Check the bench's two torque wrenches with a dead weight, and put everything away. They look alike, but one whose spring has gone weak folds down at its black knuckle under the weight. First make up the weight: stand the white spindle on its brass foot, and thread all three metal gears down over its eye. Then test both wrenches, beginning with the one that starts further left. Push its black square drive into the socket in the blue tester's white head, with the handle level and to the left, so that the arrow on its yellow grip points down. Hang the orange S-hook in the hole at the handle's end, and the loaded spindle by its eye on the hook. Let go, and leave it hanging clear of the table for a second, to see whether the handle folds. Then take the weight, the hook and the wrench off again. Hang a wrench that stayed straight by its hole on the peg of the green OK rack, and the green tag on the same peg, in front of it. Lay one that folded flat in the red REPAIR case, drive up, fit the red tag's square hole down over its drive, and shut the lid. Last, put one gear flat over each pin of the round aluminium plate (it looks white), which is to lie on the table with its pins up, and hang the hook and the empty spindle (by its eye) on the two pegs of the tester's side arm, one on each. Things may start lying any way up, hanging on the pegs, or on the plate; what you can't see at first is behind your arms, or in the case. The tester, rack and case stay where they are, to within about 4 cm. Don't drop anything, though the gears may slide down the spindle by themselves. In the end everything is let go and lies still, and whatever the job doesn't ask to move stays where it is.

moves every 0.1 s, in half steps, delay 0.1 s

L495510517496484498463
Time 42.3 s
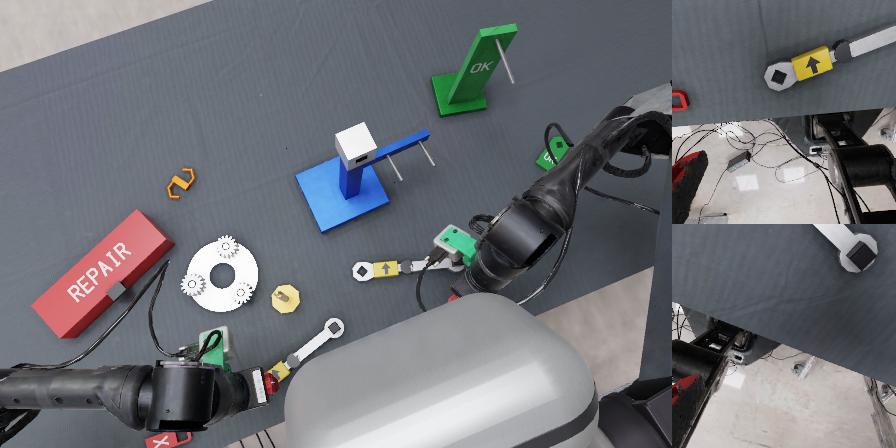C577 R554688263503599484571509570098 L464684223510599490596493528099

L489520537494468498463
L483530552491452494477
L478536560492446493495
L473540567491442494500
L472540569490442494500
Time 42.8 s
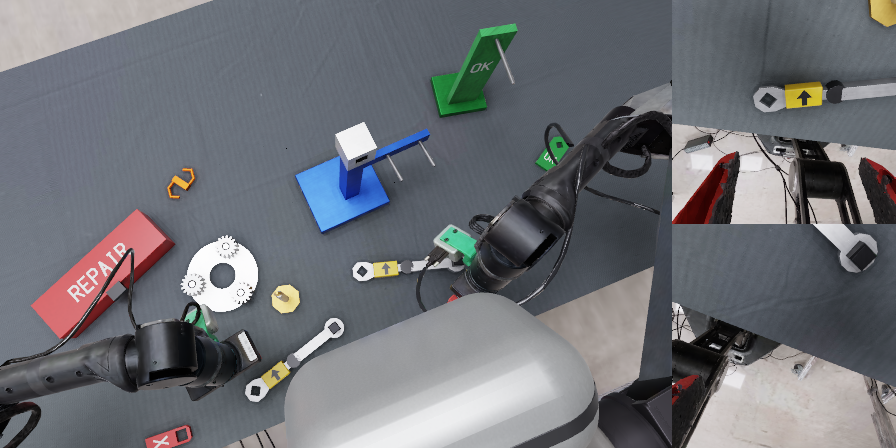C577 R554688263503599484571509570098 L460691235518598488578493562062

L474542569489442491500
L472542569489442491500
L473544567489442491500
L476544570491444490500
L477542568491446490500
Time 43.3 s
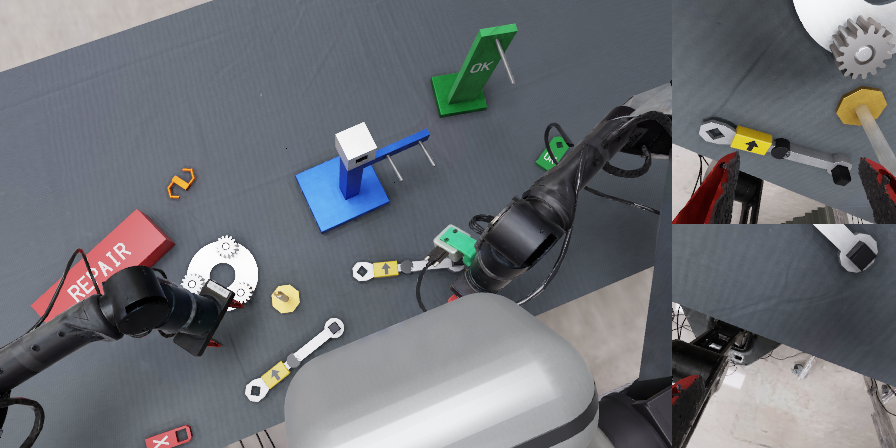C577 R554688263503599484571509570098 L454702253532595492537495593062

L477540566489448491500
L483534553490458492500
L486528544494468493500
L495514524497482497500
L501504509
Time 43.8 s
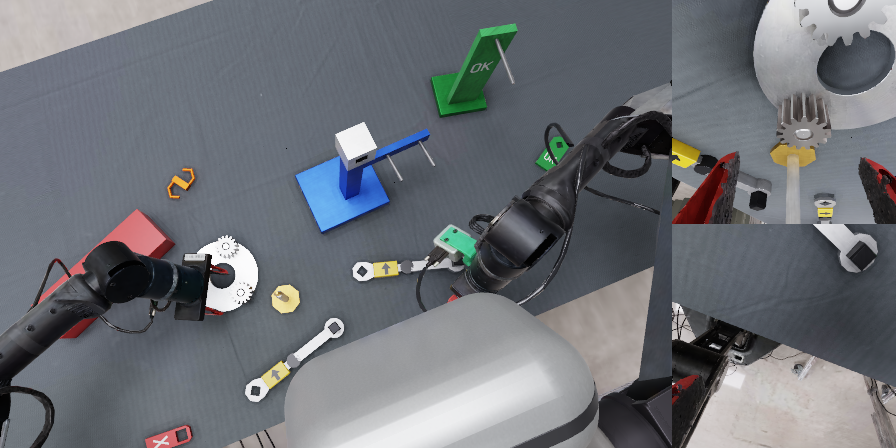C577 R554688263503599484571509570098 L448709264539592498504501600062

L505498504
L506498502
L504498502
L504498502
hold
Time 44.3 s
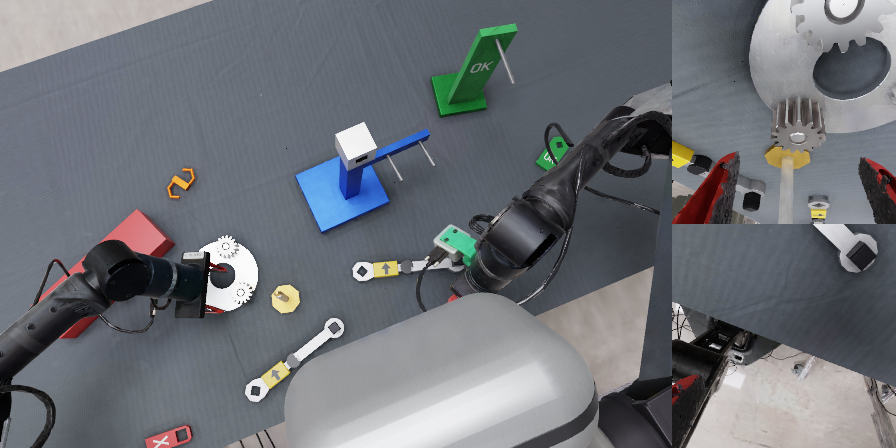C577 R554688263503599484571509570098 L449709264539592498503501600062

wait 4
L511514500
L521530502502502501500
L529544499
L529550497
L522546498
L515540500
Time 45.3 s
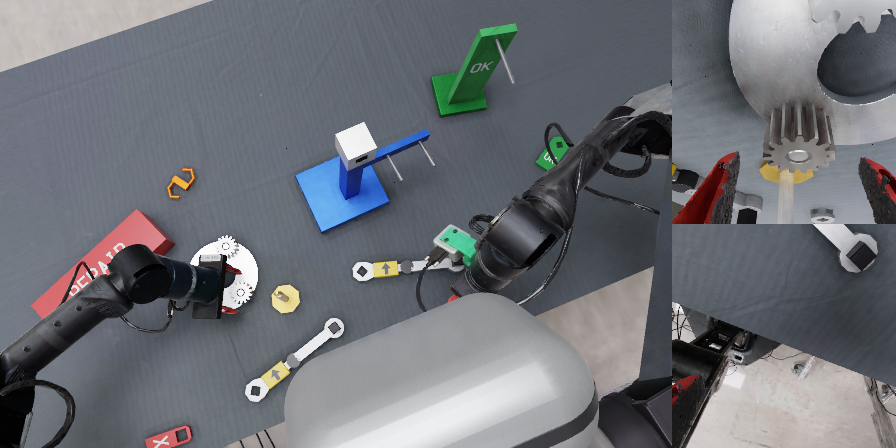C577 R554688263503599484571509570098 L455718264539592498505500600062

L506524500500500500460
L500510500500500500460
L497502501500500500460
L495502502499500502460
L495502502499500502460
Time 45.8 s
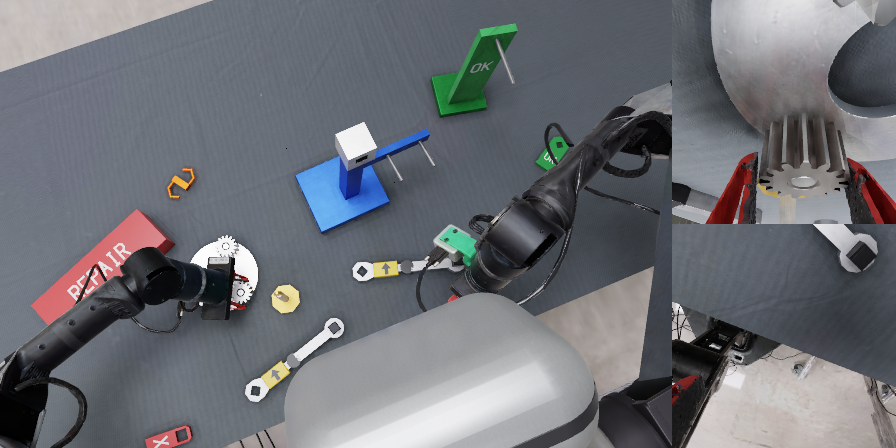C577 R554688263503599484571509570098 L456721264539592498505500600042

L497502503500500500460
L497502503
L495502502
L496502500
L497502501
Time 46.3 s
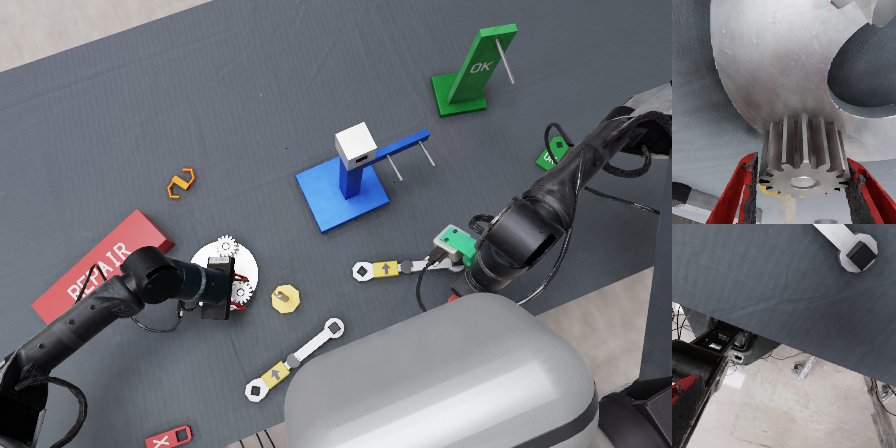C577 R554688263503599484571509570098 L456721264539592498505500600042

L497502501
L497502501
L497502501
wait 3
L496478500
L496454498
L499436497
L503430499
L511428489498510499490
L524424478496518498490
L540412471497526497490
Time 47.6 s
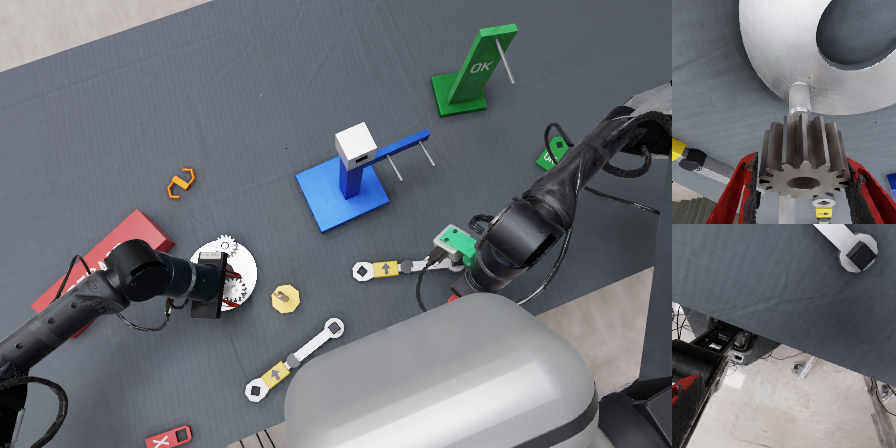C577 R554688263503599484571509570098 L456707263537593496509501600042

L549402466499532497490
L555402466499534497490
L556408464499536497490
L553428472499530497490
L548444477501524498490
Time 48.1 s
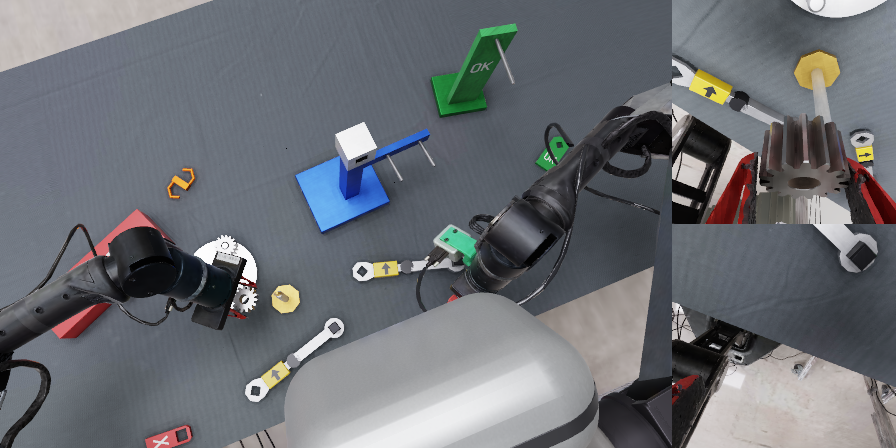C577 R554688263503599484571509570098 L466686258537592487533500594042

L531468482499516497490
L517484485498508499490
L507492488
L505492487
L505492487
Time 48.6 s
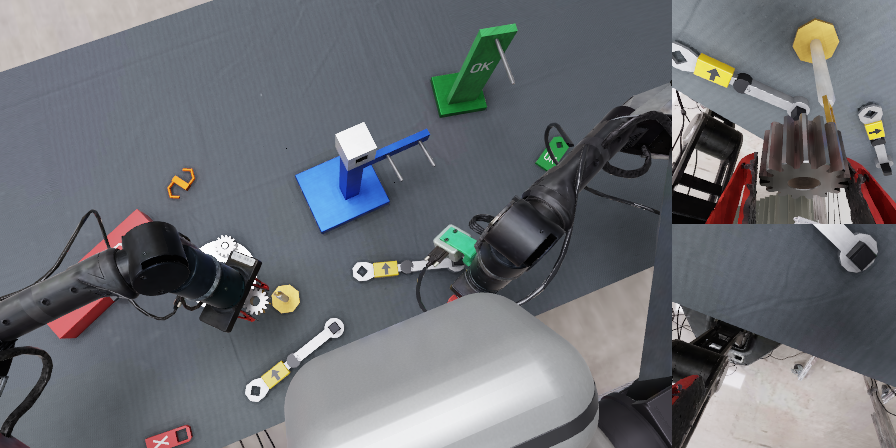C577 R554688263503599484571509570098 L470683257536592486538499592042

L505492487
L506496491
L502498494
hold
hold
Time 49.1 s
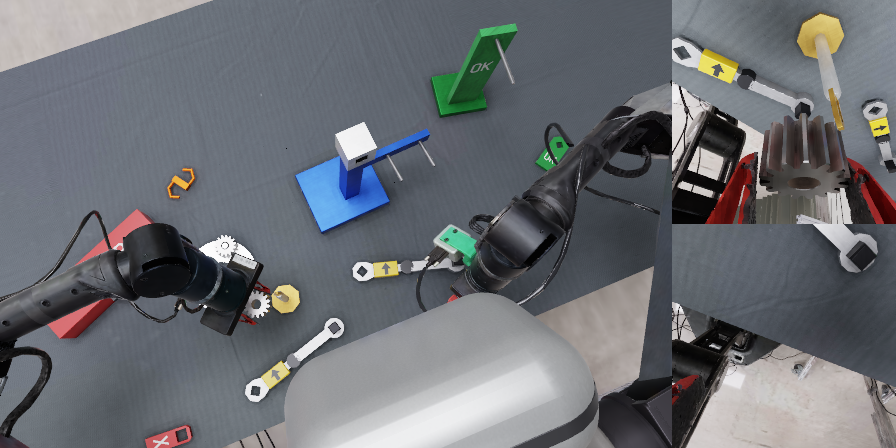C577 R554688263503599484571509570098 L470682256536592485539500592042

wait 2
L513504512499500497490
L524510525499498497490
L528512527
L526512521
L517512516
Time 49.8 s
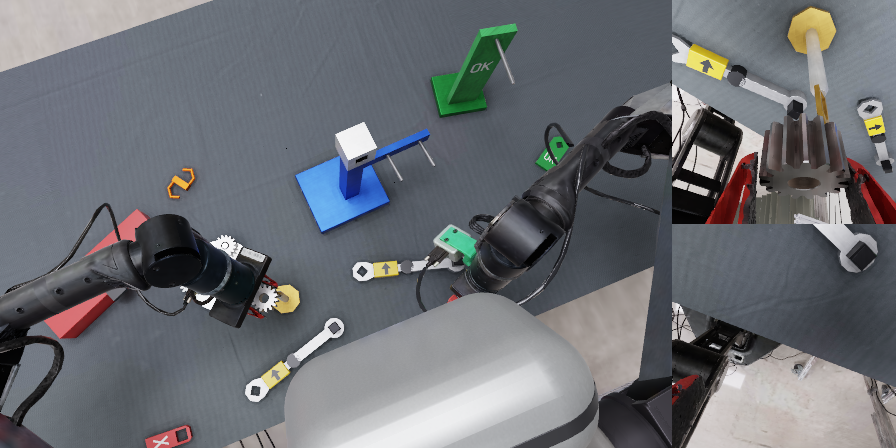C577 R554688263503599484571509570098 L474684259536592484539501592042

L512514513
L509514510
L508516507
L507524505
L505530504
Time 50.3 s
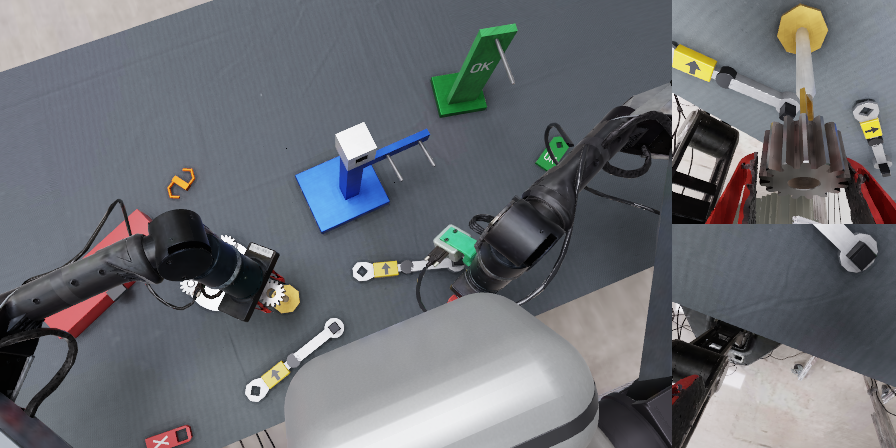C577 R554688263503599484571509570098 L475687261536592484539500592042

L505540504
L503548503
L502546501
L500542500
L499524502
